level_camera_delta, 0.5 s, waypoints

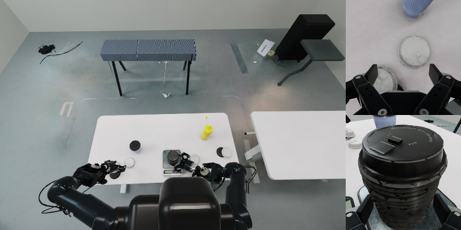R 20 1184 287, -78 44 44, 49 0 87, 87. L -376 1185 251, 29 88 37, 90 -13 -41, 87. Camera 1252, 1 87 49, 100 -1 0

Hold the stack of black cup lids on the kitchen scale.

R492502504500500500499 L458507501493493503501
